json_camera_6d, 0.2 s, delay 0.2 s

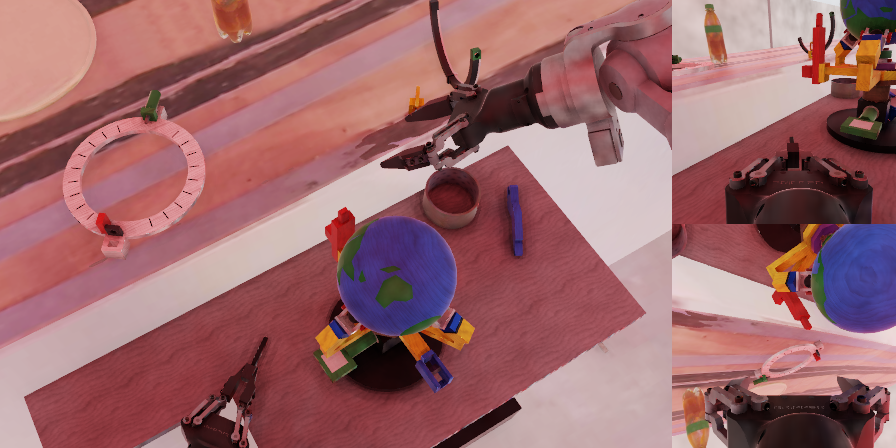R 68 -95 829, -82 20 54, -33 60 -73, 102. L -117 199 959, 35 -68 65, 93 34 -14, 14. Camera 882, 0 -46 -89
{"right": {"position": [0.068, -0.095, 0.829], "rotation": [0.469, 0.777, 0.420, -0.333, 0.596, -0.731], "gripper": 0.102}, "left": {"position": [-0.117, 0.199, 0.959], "rotation": [0.128, -0.653, -0.747, 0.929, 0.342, -0.139], "gripper": 0.014}}

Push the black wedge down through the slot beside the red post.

{"right": {"position": [0.068, -0.095, 0.829], "rotation": [0.469, 0.777, 0.420, -0.333, 0.596, -0.731], "gripper": 0.102}, "left": {"position": [-0.114, 0.176, 0.936], "rotation": [0.397, -0.436, -0.808, 0.812, 0.578, 0.087], "gripper": 0.000}}
